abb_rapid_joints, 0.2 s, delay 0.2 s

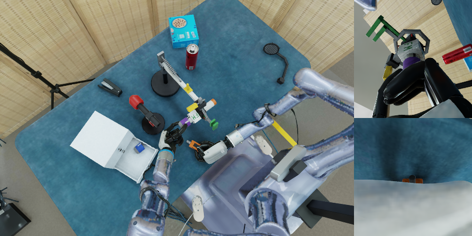R joints 50 -114 10 -70 57 -36 -250, 284 98 16, 50 17 -85, -31 95 1, 29, tips -24 93 113, -42 115 138, -31 76 72, -48 78 65, -63 79 55. L joints -60 -68 6 -93 88 27 232, 386 101 151, 25 -93 28, 58 -9 -81, 35, tips 11 92 117, 31 120 140, 29 79 84, 44 75 72, 59 76 62. Camera 242 261 920, 22 -19 -96, -65 -76 0
T_ROB_R: MoveAbsJ [49.9,-114.4,10.0,-69.8,56.6,-36.0,-249.6], vmax, fine, tool0;
T_ROB_R: g_MoveTo 29.0;
T_ROB_R: Set_thumb [-23.8,93.5,113.4];
T_ROB_R: Set_index [-42.4,115.3,138.3];
T_ROB_R: Set_middle [-30.5,76.3,72.2];
T_ROB_R: Set_ring [-47.6,78.1,65.2];
T_ROB_R: Set_little [-62.7,79.3,54.8];
T_ROB_L: MoveAbsJ [-60.4,-67.8,6.5,-92.7,88.3,27.2,231.8], vmax, fine, tool0;
T_ROB_L: g_MoveTo 35.5;
T_ROB_L: Set_thumb [10.7,92.4,117.4];
T_ROB_L: Set_index [30.8,120.3,140.1];
T_ROB_L: Set_middle [28.5,79.2,83.8];
T_ROB_L: Set_ring [43.7,74.6,72.3];
T_ROB_L: Set_little [58.9,76.4,61.9];

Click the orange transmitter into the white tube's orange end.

T_ROB_R: MoveAbsJ [49.9,-113.6,10.5,-71.2,56.9,-35.0,-250.1], vmax, fine, tool0;
T_ROB_R: g_MoveTo 0.0;
T_ROB_L: g_MoveTo 0.0;
T_ROB_L: Set_thumb [10.8,92.3,117.7];
T_ROB_L: Set_middle [28.5,79.2,83.7];
